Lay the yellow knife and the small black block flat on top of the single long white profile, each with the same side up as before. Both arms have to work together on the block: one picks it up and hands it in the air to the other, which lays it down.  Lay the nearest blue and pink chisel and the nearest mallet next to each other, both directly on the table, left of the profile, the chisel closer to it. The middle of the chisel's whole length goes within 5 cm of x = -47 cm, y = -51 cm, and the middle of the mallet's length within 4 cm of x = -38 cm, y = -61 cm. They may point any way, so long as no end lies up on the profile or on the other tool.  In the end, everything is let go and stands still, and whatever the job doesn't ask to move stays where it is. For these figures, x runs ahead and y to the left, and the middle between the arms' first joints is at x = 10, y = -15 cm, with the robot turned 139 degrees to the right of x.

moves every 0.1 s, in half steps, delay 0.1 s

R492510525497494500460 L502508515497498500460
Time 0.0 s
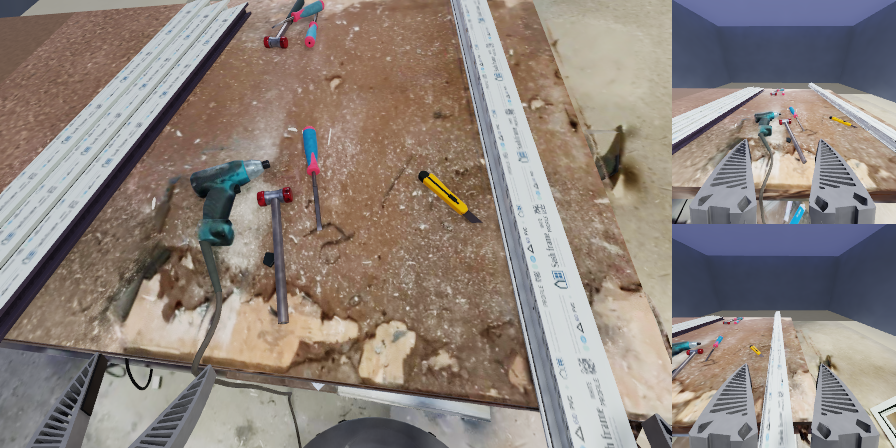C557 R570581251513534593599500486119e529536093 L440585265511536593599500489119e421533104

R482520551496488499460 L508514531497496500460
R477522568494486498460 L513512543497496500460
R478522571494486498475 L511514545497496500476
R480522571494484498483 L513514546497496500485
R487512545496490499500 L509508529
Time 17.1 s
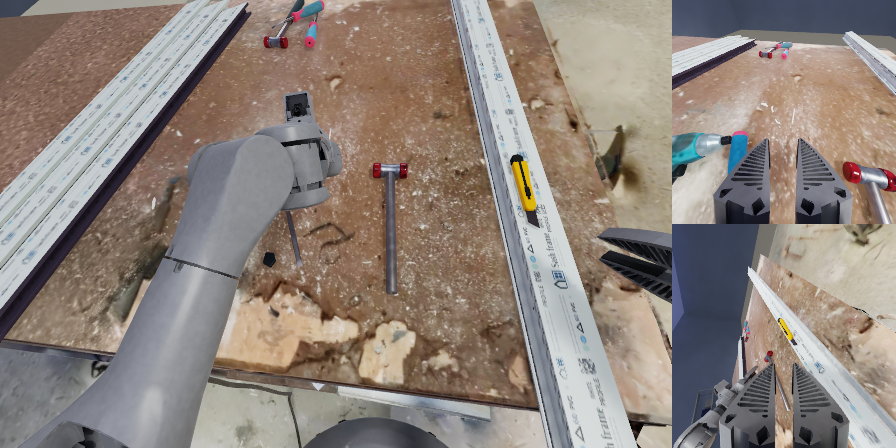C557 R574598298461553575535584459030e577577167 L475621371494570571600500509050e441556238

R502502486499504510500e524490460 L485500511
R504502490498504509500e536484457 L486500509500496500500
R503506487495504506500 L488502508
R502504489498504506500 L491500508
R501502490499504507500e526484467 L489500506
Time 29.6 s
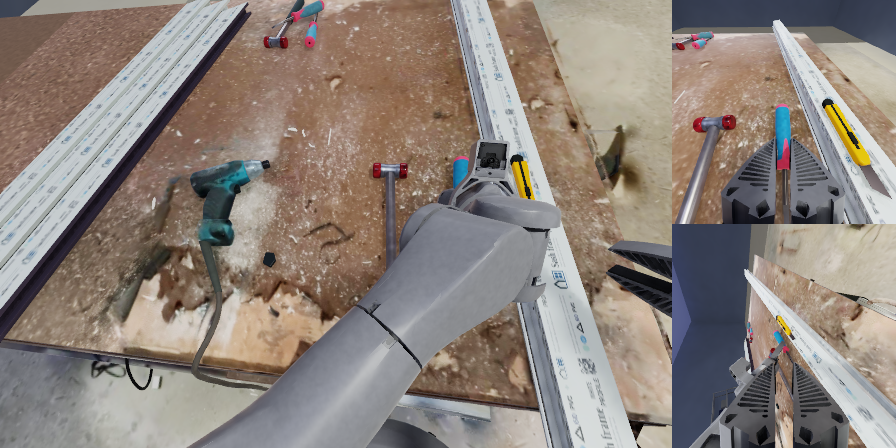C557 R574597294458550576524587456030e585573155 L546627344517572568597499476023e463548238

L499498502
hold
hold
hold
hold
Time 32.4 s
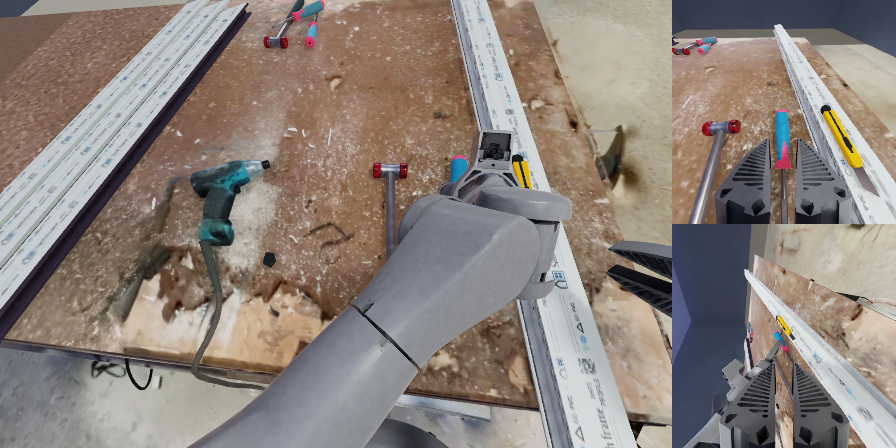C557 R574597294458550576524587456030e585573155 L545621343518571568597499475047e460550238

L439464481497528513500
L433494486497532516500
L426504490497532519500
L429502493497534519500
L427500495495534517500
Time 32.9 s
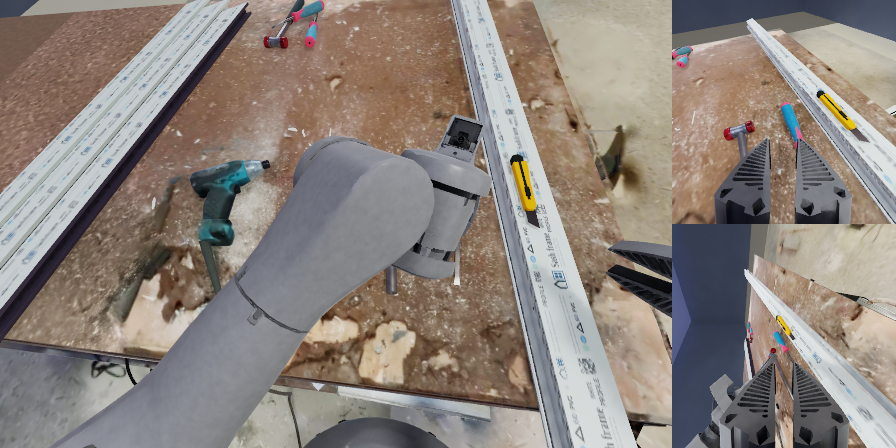C557 R574597294458550576524587456030e585573155 L532616337527576559586508450047e444551241

L423498496497534516500
L423496499498532517500e413420541
L421494502498532517500e419406541
L417482515501530517500
L421480513501532517500
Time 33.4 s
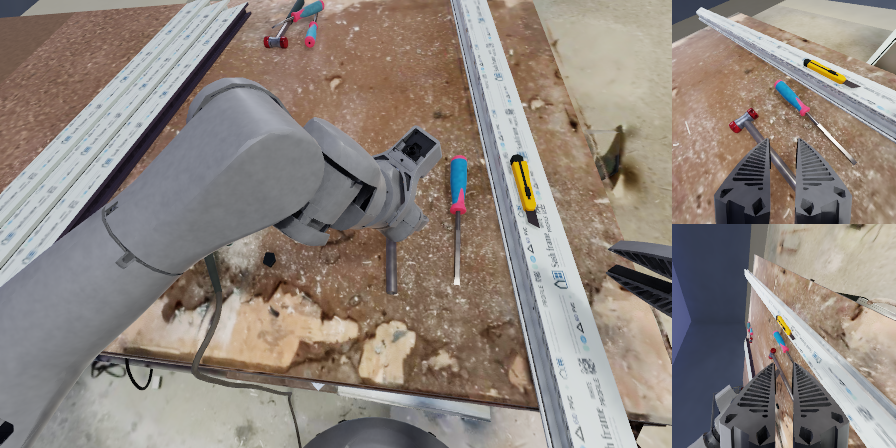C557 R574597294458550576524587456030e585573155 L519619331532583545566514427047e426537249

L428484506500532516500
L428480509501532514500
L432480507499532513500e465412509
L435480507499532513500e473420506
L436474513501532514500
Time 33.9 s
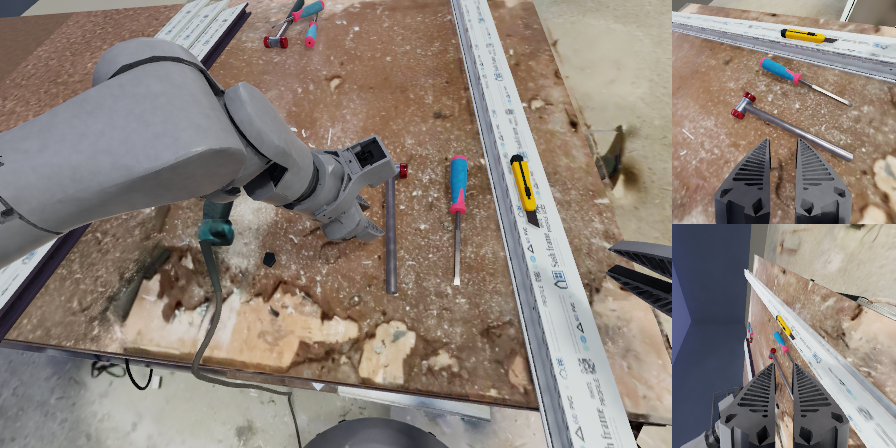C557 R574597294458550576524587456030e585573155 L501620328532590530535518408047e414515253

L438482507499534513500
L439484502499534513500
L438486501498532514500
L439488500498534514500
L441490501498534514500
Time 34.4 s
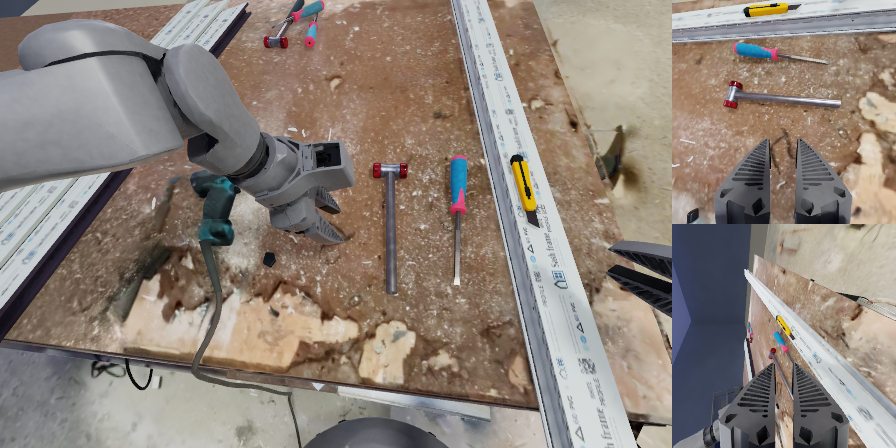C557 R574597294458550576524587456030e585573155 L485620325527595517502518402047e411503254

L440492498498534514500
L442492497498534514500
L440494495497534513500e493490496
L440494495497534513500e496492499
L440500490497534513500
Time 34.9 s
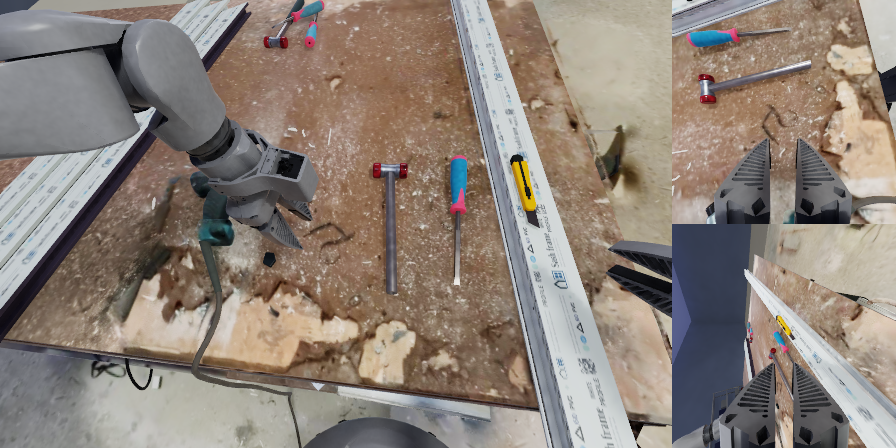C557 R574597294458550576524587456030e585573155 L469619323518598507469512406047e410498253

L440500490495534514500
L440498492495532514500
L449498495498530511500
L466498496499522507500
L480510498500512506500e516486506
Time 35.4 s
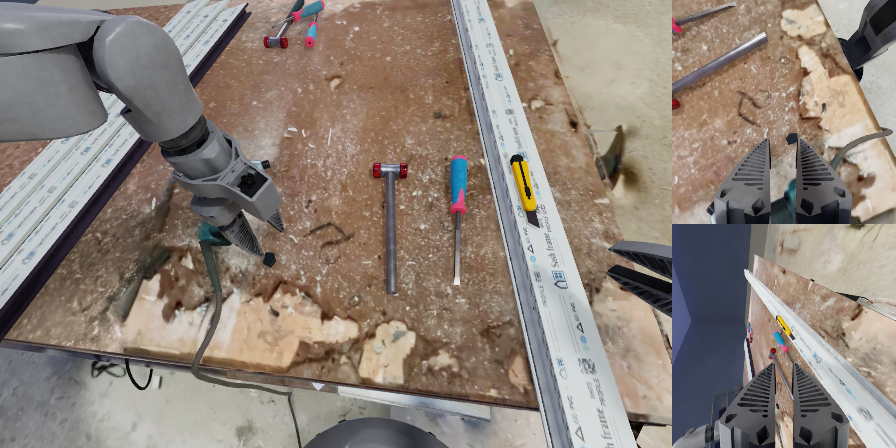C557 R574597294458550576524587456030e585573155 L455620320508600499443504418047e411497254

L484520500499508504500e522488509
L496510507502508501500
L500510506
L497514500500504503500
L496514499
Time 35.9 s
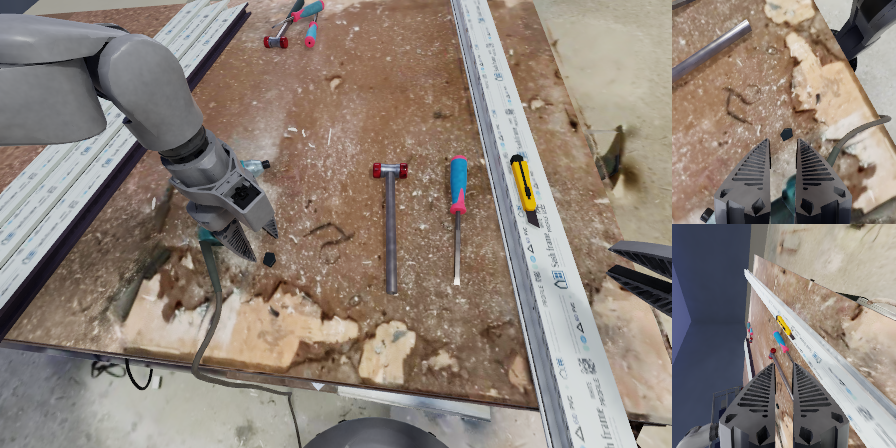C557 R574597294458550576524587456030e585573155 L452624319504600499438502422047e414496255

L496512499499504502500
L494512498e517492505
L496512499500504500500e517490505
L503500508
L503498505
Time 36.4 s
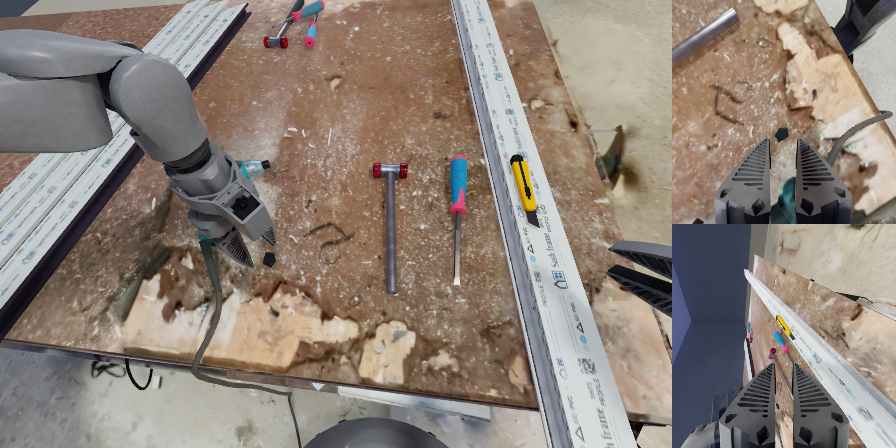C557 R574597294458550576524587456030e585573155 L450627319503600497436500424047e417496256

hold
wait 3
L503504500499496502500
L503508500499492502500
L504510498502488501500
L504510498502488501500
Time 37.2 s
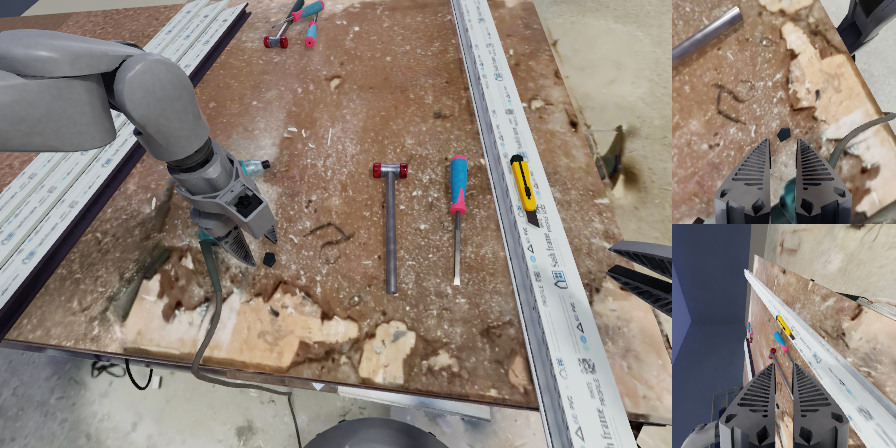C557 R574597294458550576524587456030e585573155 L450628319503600498438500422047e418496256

L504510495500488500500
L504510495500488500500
L505512494498490499500e513496503
L504512495498492499500e514496505
L505504507
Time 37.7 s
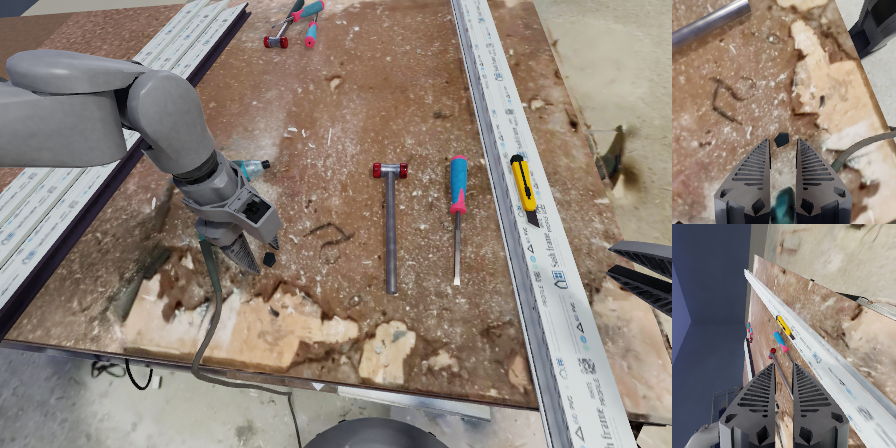C557 R574597294458550576524587456030e585573155 L451631317503600497446499416047e418497256

L503504505
L500506503
L500506500
L501506498
L501506498
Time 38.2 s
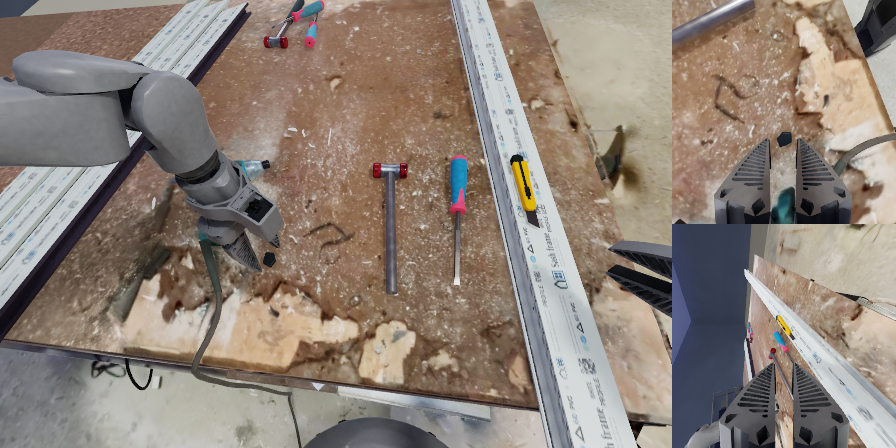C557 R574597294458550576524587456030e585573155 L451632319503600498447500415047e419497256

L500500500
hold
L500500500
L500498497
L500496497
hold
L499498502500500500495
L498500499500500500495
L498500499500500500492
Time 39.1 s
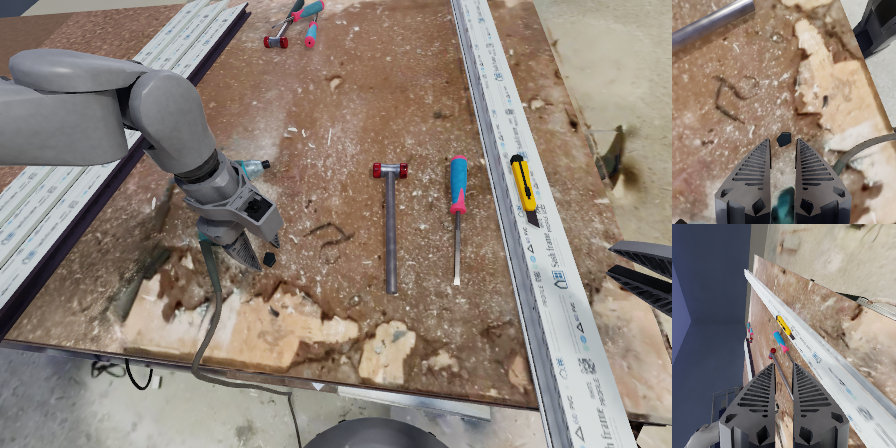C557 R574597294458550576524587456030e585573155 L451631318503600498447500415044e419497256

L500500500500500500492
L500500500500500500492
L500500500500500500492
L500500500500500500492
L500500500500500500492
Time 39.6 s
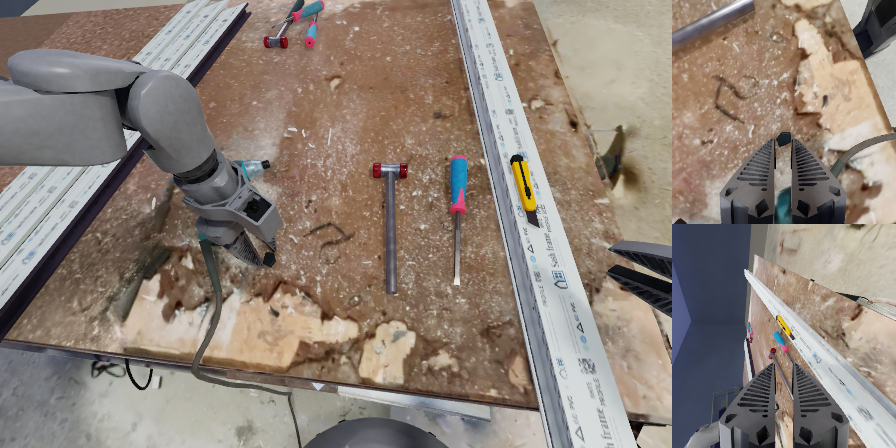C557 R574597294458550576524587456030e585573155 L451631318504600498447500415027e419497256

L500500500500500500492
L500500500500500500492
L500500500500500500495
L500500500500500500495
L500500500500500500506
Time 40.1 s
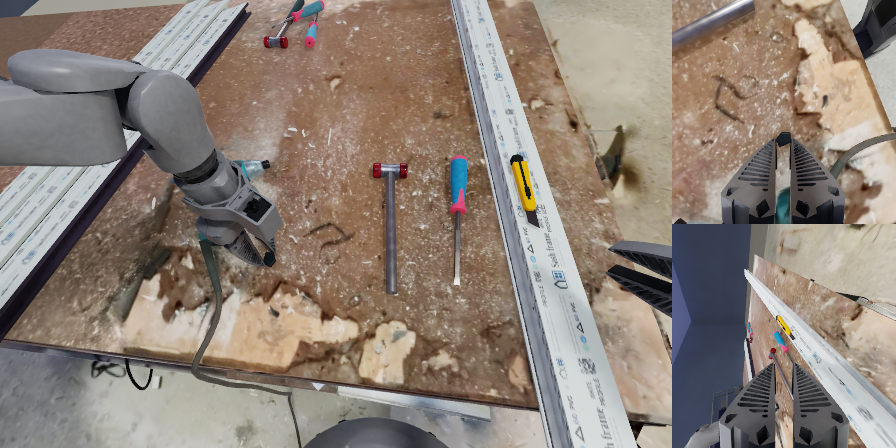C557 R574597294458550576524587456030e585573155 L451631318504600498447500415024e419496256

hold
hold
hold
R474504499502494501495 L501488498
R449506500502488504495 L501476498
R431508500502484504500 L504468498
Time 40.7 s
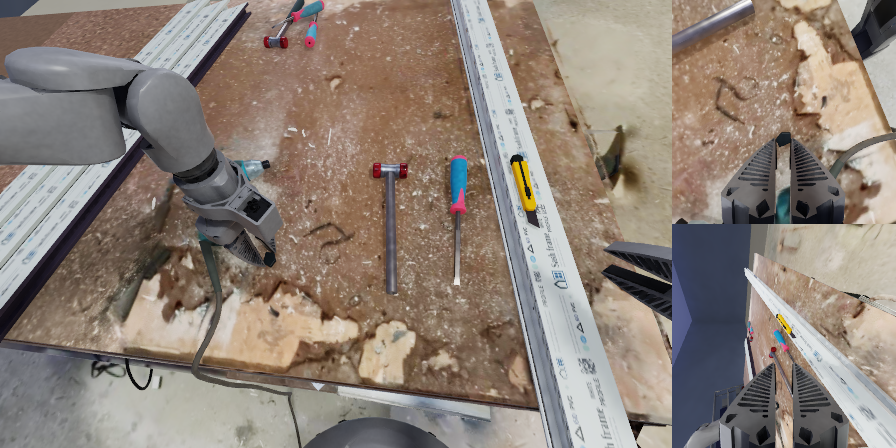C557 R571598294456549575524587457027e585573155 L451630318504600498446500416024e418496256

R425506500503482503500e513492506 L507466498498498499500
R432504499505482504500e517492505 L508470497
R440508498503484503500 L515470492498496496500
R432508499503482503500 L526468486497494495500
R429504499505482504500 L526470486495494493500e500474497
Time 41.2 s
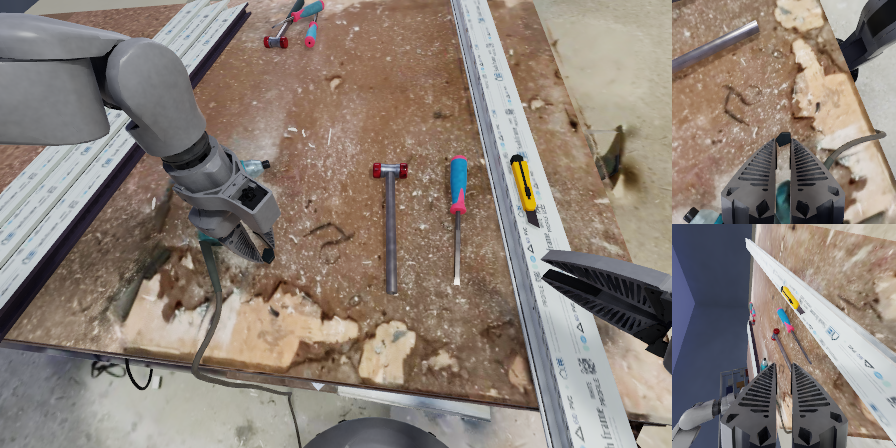C557 R554600294444546569526589462025e586573158 L453623316505600496448500415024e416491255

R431504500505482504500 L530476484495494493500
R426504499505480504500 L534478485497496492500
R428502500505480504500 L536482481497494492500
R429502502505482504500 L534484479495494493500
R428504500505482504500 L537484479494494492500
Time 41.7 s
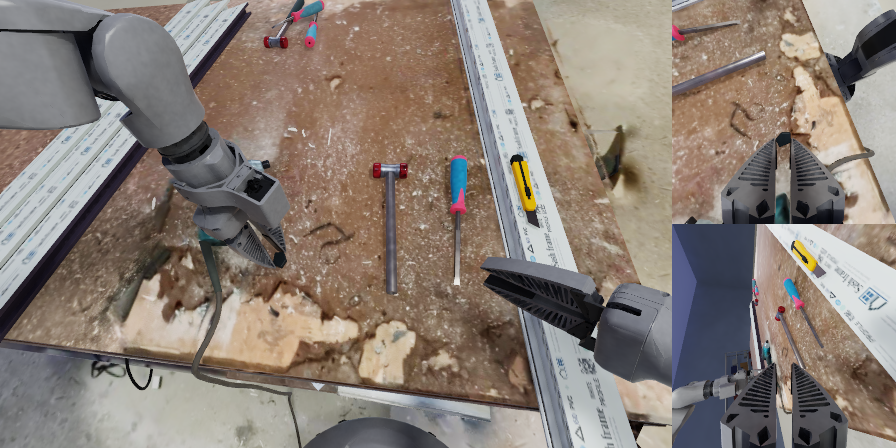C557 R536603294432542560527591468025e584574165 L461618311512599492452499412024e415488254

R429502499503482505500 L536486481494494492500
R428502500503482505500 L534488479494494492500
R425502500505480504500 L534488477494494492500
R428500500505480504500 L534488477494494492500e500486497
R429500502506482505500 L534486477494492492500e500486497
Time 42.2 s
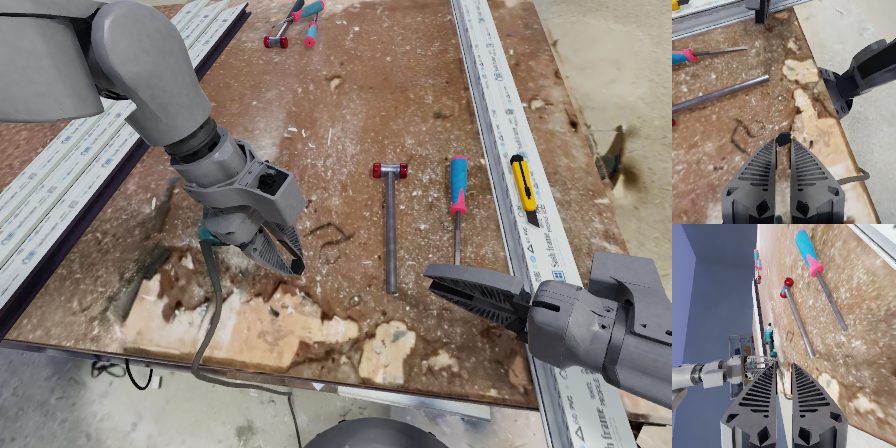C557 R518605293422538550528592474025e580575174 L470615305519597488457497410024e414487254

R428502500506482505500 L533484481497494492500
R430500497503482505500e497492540 L531488482497494492500
R457496500503488503500e512490526 L521490489498496496500
R478498507503492500500 L516492490497498497500
R472502505502492501500 L519492490498496496500
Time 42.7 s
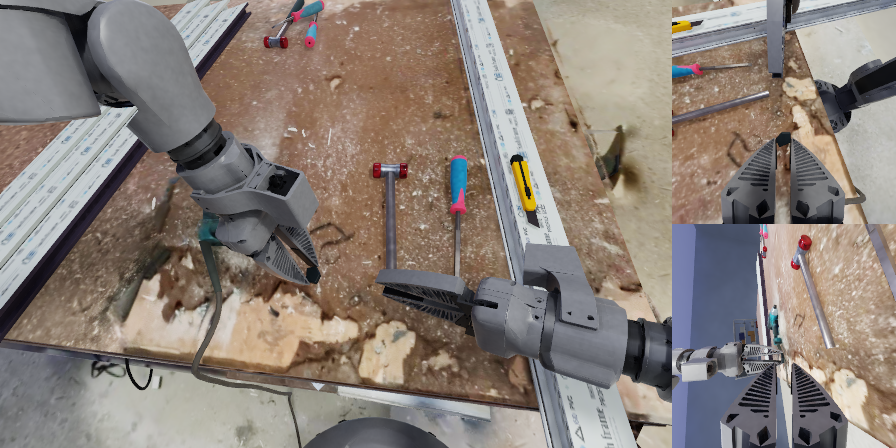C557 R503606292415533540527594480025e578575182 L476613301525596485460496408024e414485253

R467500501503492503500 L518492492498496496500
R469500496503492503500 L515494492
R473500495502492501500e511492515 L512494495497498497500
R478498494502494501500e518490513 L511494496
R496496510 L508496497
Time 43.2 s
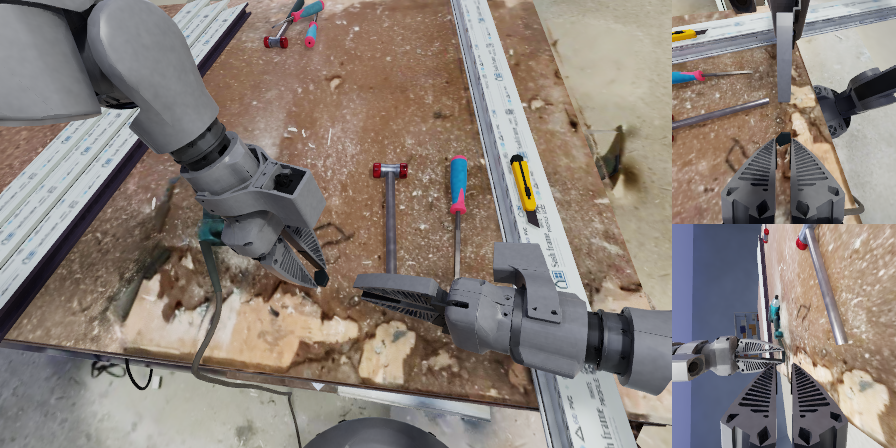C557 R496607292412531535527595483025e577574187 L479612299528595484462496408024e413485253

R493498508500498500500 L510496495500498497500
R489500504 L510496495e507490501
R487496502502496501500 L507496498e510488501
R486498498e512492511 L508494499498500499500
R490498496e516490506 L508494499
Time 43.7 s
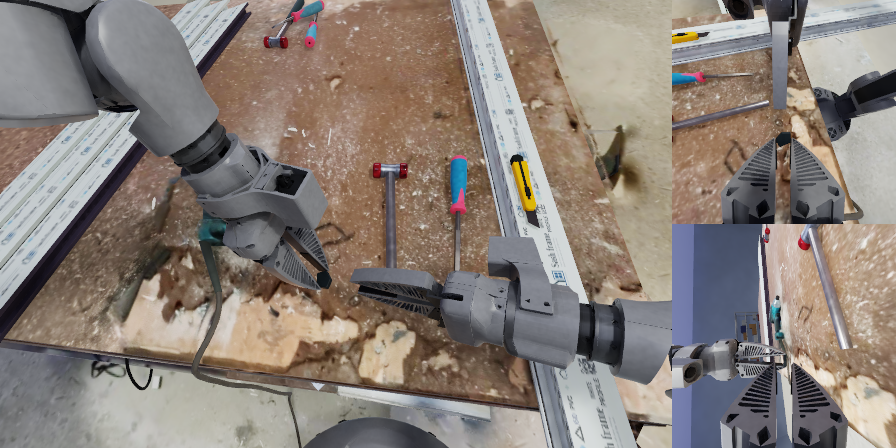C557 R494607293411531534526595483025e578573189 L481611298529594484463495407024e414484253

R503496508 L503498500
R502494507
R497496503
R497496503
R497496503
R499496502
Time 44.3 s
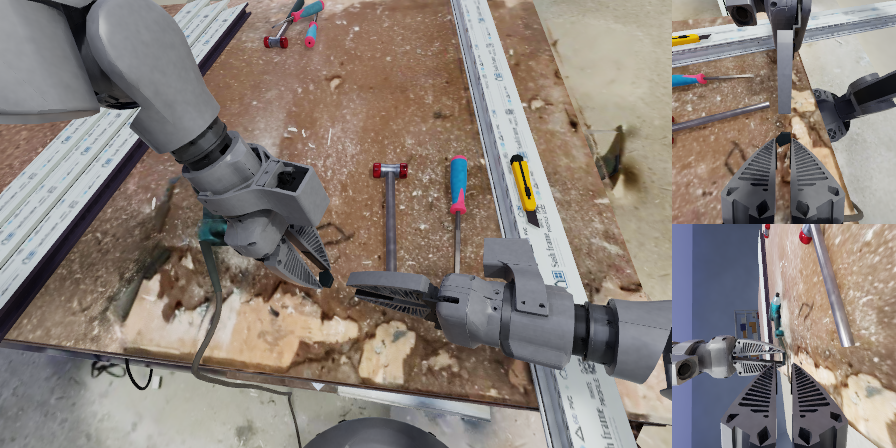C557 R493608293411531533527595484025e579572190 L481611298530594483463495407024e414484253

hold
hold
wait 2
R486508504
R474514509
R479512508
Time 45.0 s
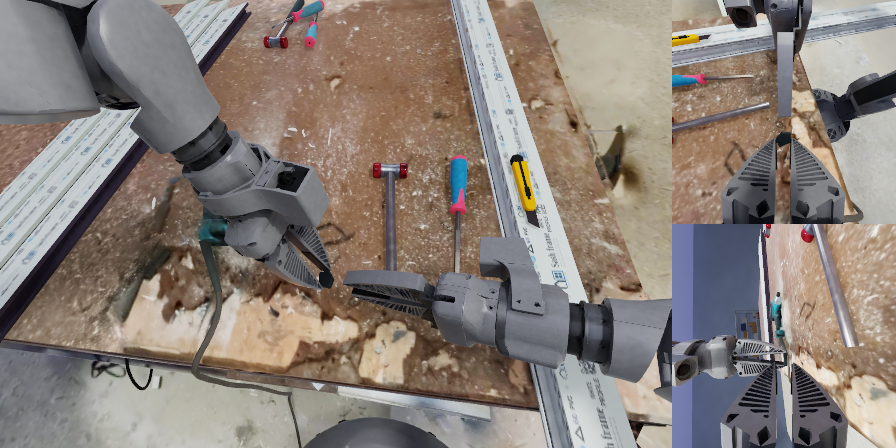C557 R491608293411530533526595484025e579572190 L481611298530594483463495407024e414484253

R484508510
R482510508
R482510508
R486508507e499498507
R489508506e503496505
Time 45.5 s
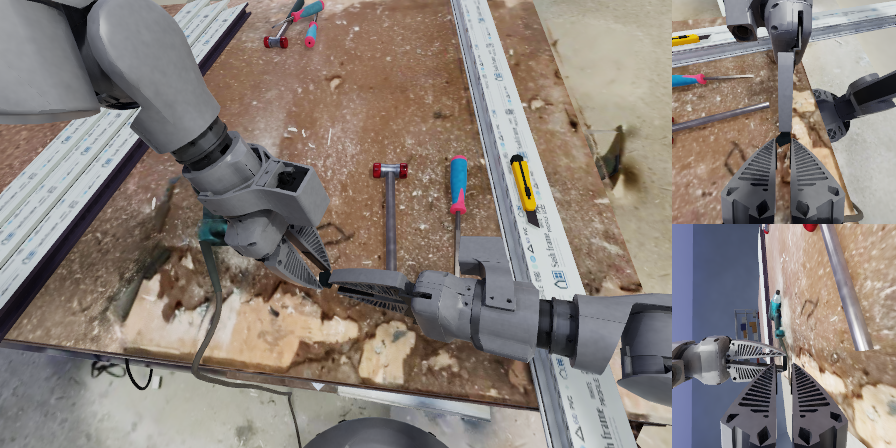C557 R486610295411530533526595484025e575573192 L481611298530594483463495407024e414484253

R493504508
R493504508
R490506505
R492506503
R496506502
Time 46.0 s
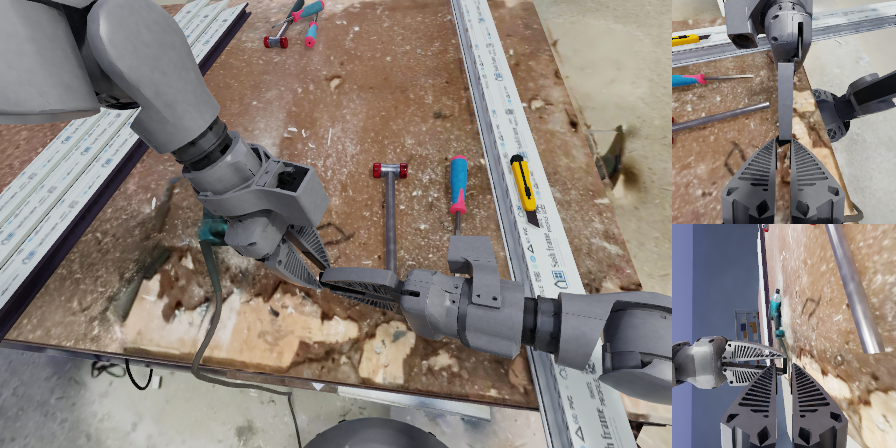C557 R484610296411530533526595484025e575573193 L481611298530594483463495407024e414484253

R500506503
R502506501
R502504501
R500504500
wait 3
R501502498500500500495
R501502498500500500495
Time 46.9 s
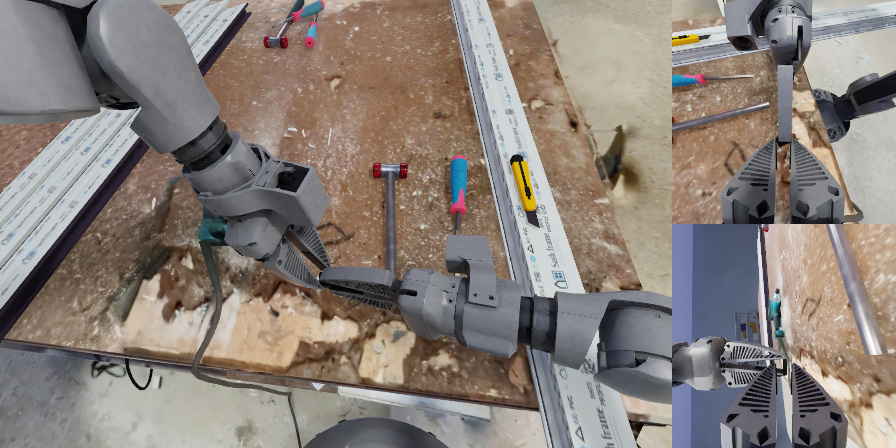C557 R483611296411530533526595484024e575573193 L481611298530594483463495407024e414484253

R500500500500500500492
R500500500500500500492
R500500500500500500492
R500500500500500500495
R500500500500500500495
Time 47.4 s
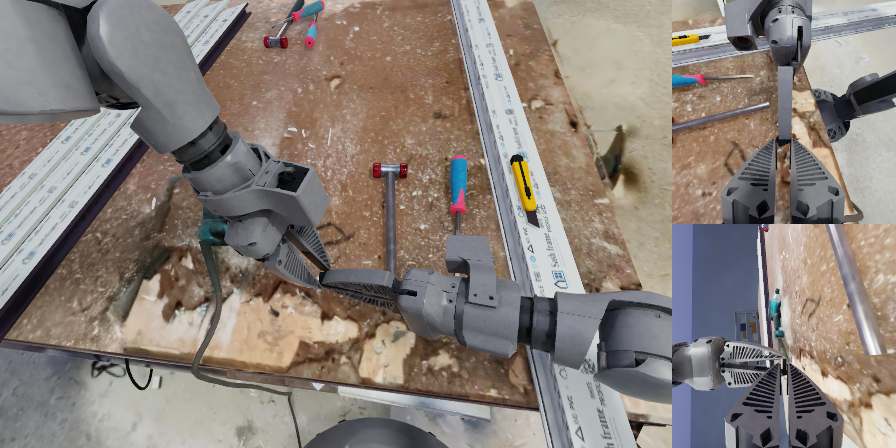C557 R483611296411531533527595484009e575573193 L481611298530594483463495407024e414484253

R500500500500500500495
R500498500500500500495
R500498500500500500495
R500498500500500500495
R500498500500500500506
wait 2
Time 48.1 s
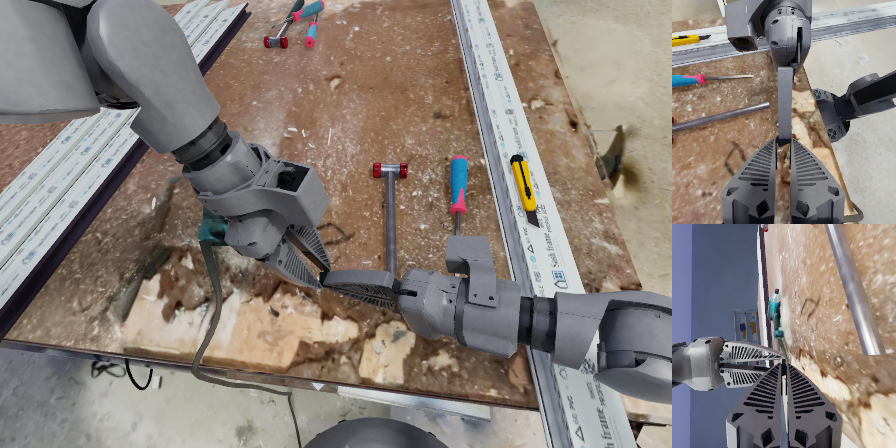C557 R483611296411531533527595484006e575573193 L481611298530594483463495407024e414484253

hold
L500500500500500500519
L500500500500500500519
L500500500500500500512
hold
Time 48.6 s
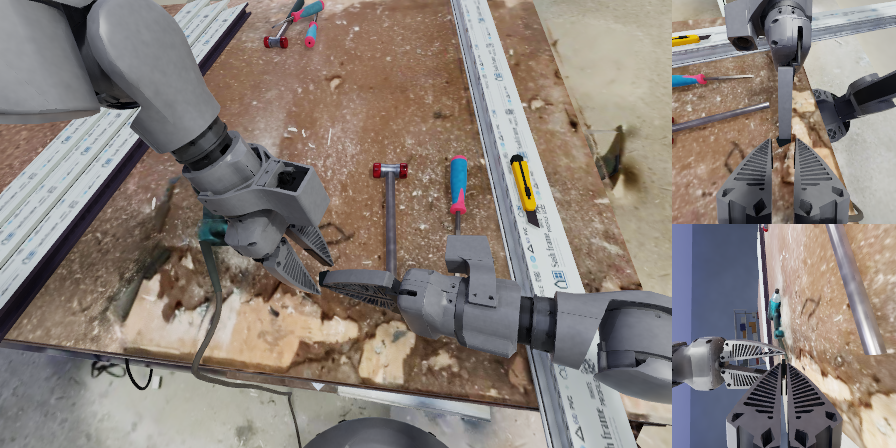C557 R483611296411531533527595484006e575573193 L481611298530594483463495407040e414484253

hold
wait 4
R525494493 L482488508
R551486484500502500500 L463476515
R568488483497510497500 L448466526
R570498481494516495500 L442462529
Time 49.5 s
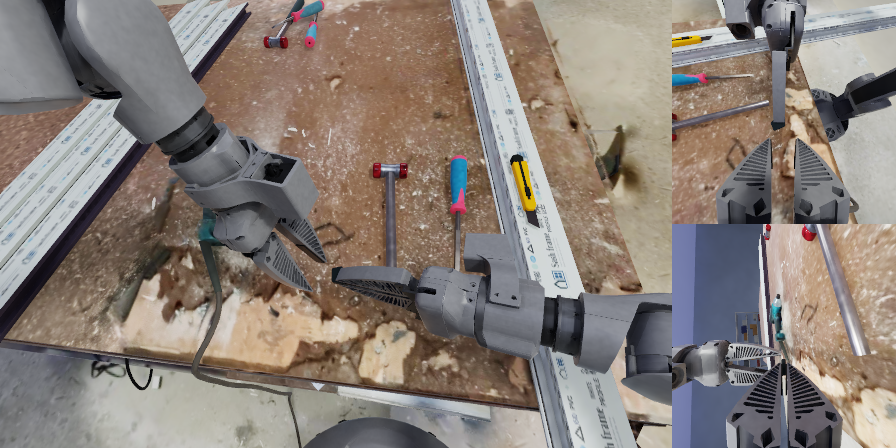C557 R490608296412530536526595483006e578572190 L477608299530594482463494407041e413483252

R569504489494520495500 L445464529
R571508496492524493500 L466480518
R574512501491530492500 L485494508
R554512499492522493500 L493500502
R552512495492522493500 L495500503e508488499
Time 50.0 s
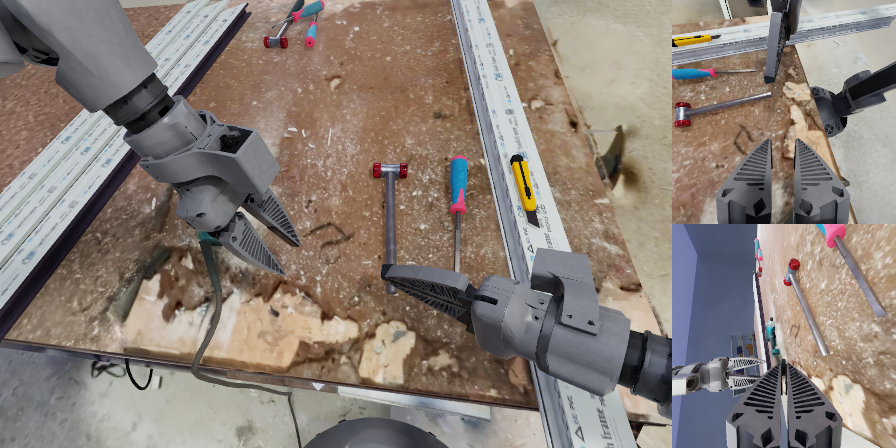C557 R507608296422537551526593473006e586573173 L470602303530594483463495407041e410481251

R567506506494530492500 L495500503e510486501
R551508500494524495500 L502494507
R549510495491522495500
R567506503492528493500
R554506502494522495500
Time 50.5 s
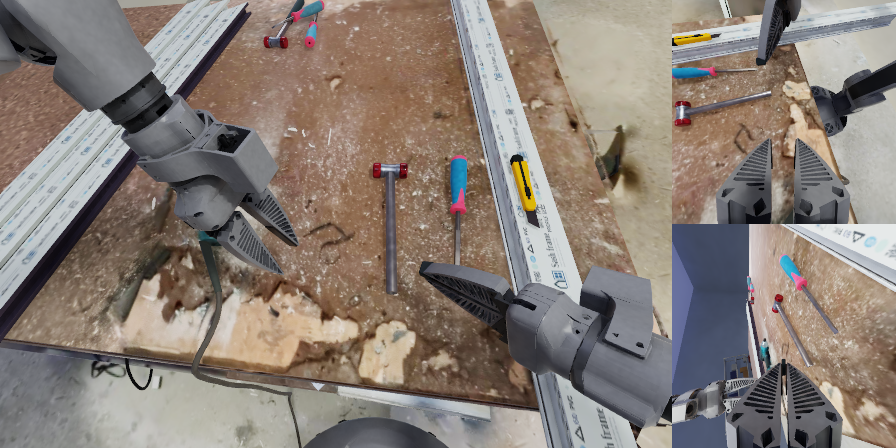C557 R520608297435543563525590464006e587573161 L469602303530594483463495407041e411480251

R552508501492524493500e481506464
R568504507492530493500e474510463 Le513486501
R551504502495524496500 Le514484502
R553506504494524495500 L503494505
R568504507492528493500 L499498502
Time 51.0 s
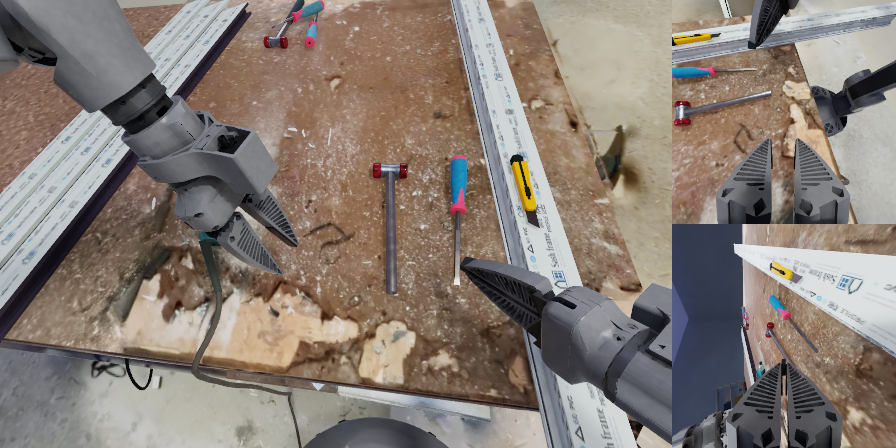C557 R536609298455551574519586453006e583574152 L469602303530594483463495407041e412478251

R556500506494524495500
R557500505494524495500
R570500508494530492500
R557500508497524495500
R551502505495524496500 Le513488501
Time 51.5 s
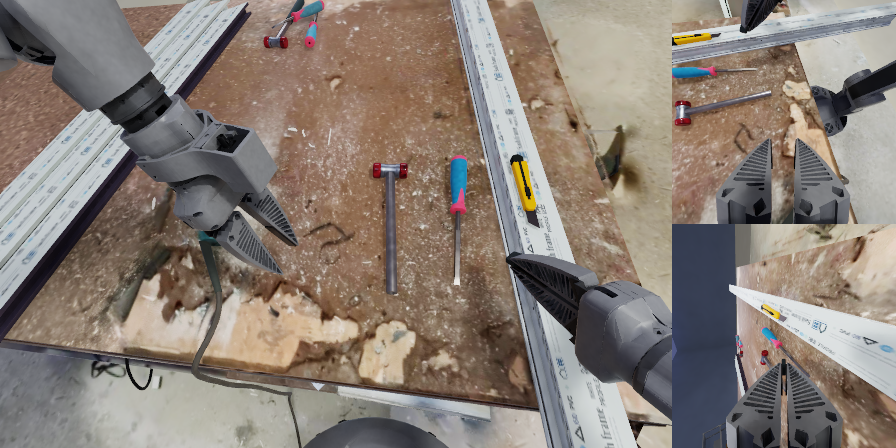C557 R553609300476557579512582444006e579575148 L469602303530594483463495407041e413478251

R561508503492526493500e500500503 Le513488501
R551502505495522496500e508498507 L503496503
R541512504498514496500
R527524500500508497500
R523528499
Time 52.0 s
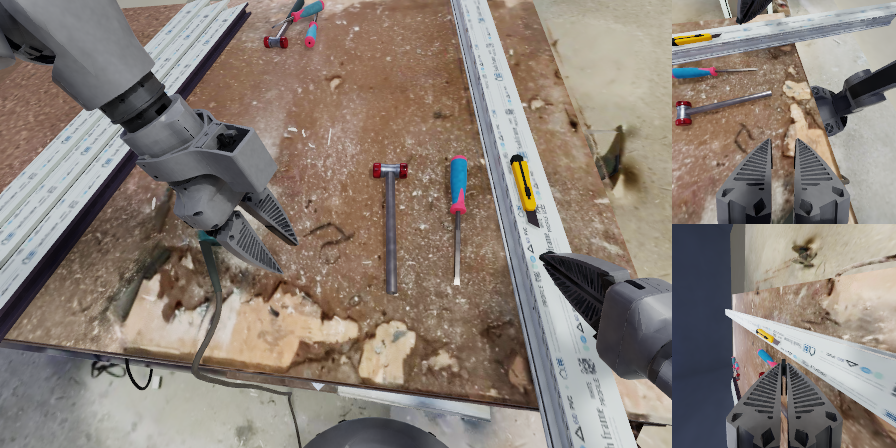C557 R564612301491560579505580440006e578576148 L469602303530594483463495407041e414477251

R517528496498504499500e514494496
R513524498e517492499
R513518498 Le511490502
R510516498498502499500 Le513490501
R507514498 L502494507
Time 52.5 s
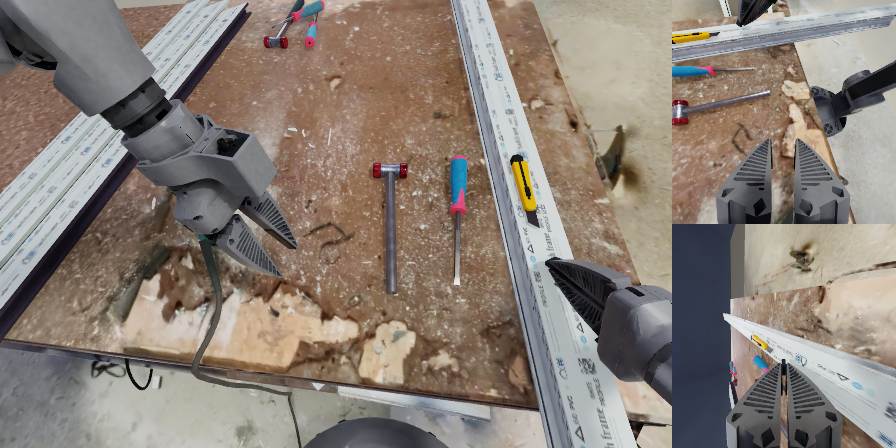C557 R568617300494561579504579439006e579575147 L469603302530594483463494407041e415476251

R508512499 L499498504
R508512499498502499500
R507512498e513494501
R506508500e516492500
R506504502
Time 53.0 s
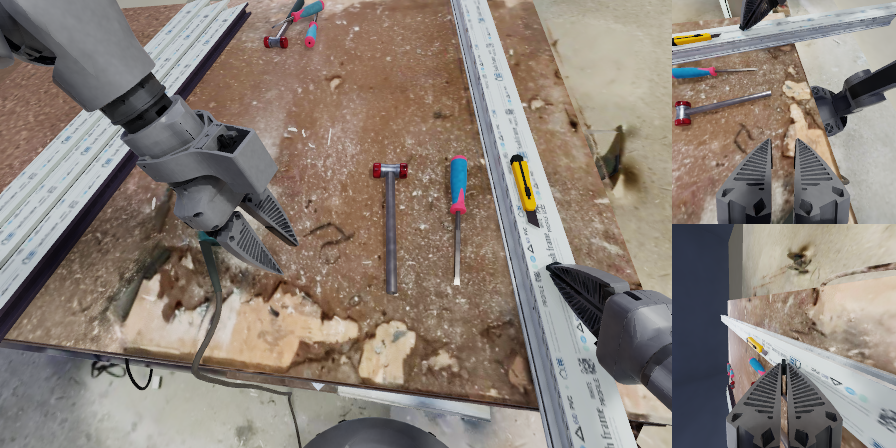C557 R569619300495562579504579438006e580574147 L469602303530594483463495407041e415475251

hold
hold
hold
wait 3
R500496500500502500514
R500494497500502500510
